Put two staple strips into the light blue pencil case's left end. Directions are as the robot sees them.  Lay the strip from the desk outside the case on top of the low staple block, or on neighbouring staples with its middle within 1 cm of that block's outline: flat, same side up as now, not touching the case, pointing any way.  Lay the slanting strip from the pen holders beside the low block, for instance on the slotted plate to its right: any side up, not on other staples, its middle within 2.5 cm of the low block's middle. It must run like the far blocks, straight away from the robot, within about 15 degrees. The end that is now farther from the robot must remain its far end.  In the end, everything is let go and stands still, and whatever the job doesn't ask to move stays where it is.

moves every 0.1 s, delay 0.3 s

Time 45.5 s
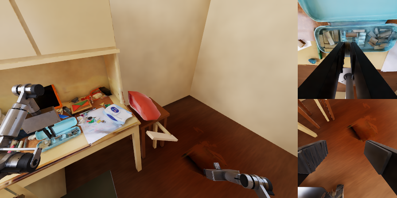C535 R601707347499586550600501500072e606633238 L364643368500600500581500559011e378601307 E500535

hold
hold
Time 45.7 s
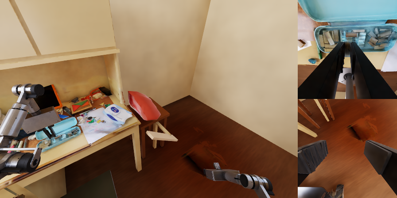C535 R601707347499586550600501500072e606633238 L364643368500600500581500559011e378601307 E500535

L496504501
L492508501
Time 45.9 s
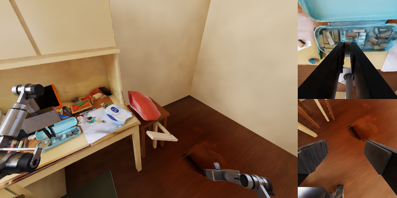C535 R601707347499586550600501500072e606633238 L364643368500600500581500559011e378601307 E500535

L494507500500501500500
L494508500
L493510500
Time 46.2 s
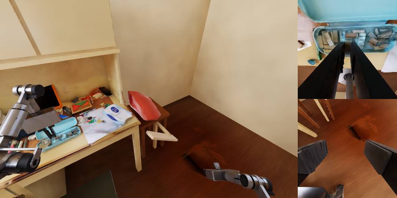C535 R601707347499586550600501500072e606633238 L364644368500600500581500559011e378601307 E500535

L495507499
L498509499
